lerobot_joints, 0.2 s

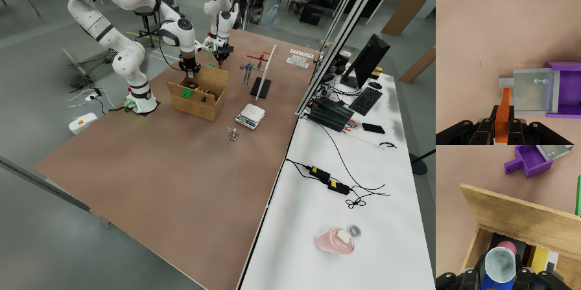R joints 22 -36 15 -164 36 125 -102, 225 -273 201, -16 29 -94, 90 43 -2, 43. L joints -41 8 -18 -136 2 135 -19, 253 124 109, -9 9 -99, -66 -75 -1, 15. Camera 847 -1159 868, -23 55 -81, 88 47 7
{"right_j1.pos": 21.7, "right_j2.pos": -36.2, "right_j3.pos": 14.8, "right_j4.pos": -164.1, "right_j5.pos": 35.7, "right_j6.pos": 124.5, "right_j7.pos": -102.2, "right_grip.pos": 49, "left_j1.pos": -40.8, "left_j2.pos": 7.8, "left_j3.pos": -18.3, "left_j4.pos": -136.2, "left_j5.pos": 2.5, "left_j6.pos": 135.5, "left_j7.pos": -19.2, "left_grip.pos": 17}

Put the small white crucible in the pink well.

{"right_j1.pos": 24.1, "right_j2.pos": -31.2, "right_j3.pos": 13.5, "right_j4.pos": -166.0, "right_j5.pos": 40.7, "right_j6.pos": 130.4, "right_j7.pos": -109.0, "right_grip.pos": 3, "left_j1.pos": -40.8, "left_j2.pos": 7.8, "left_j3.pos": -18.3, "left_j4.pos": -136.2, "left_j5.pos": 2.5, "left_j6.pos": 135.5, "left_j7.pos": -19.2, "left_grip.pos": 0}
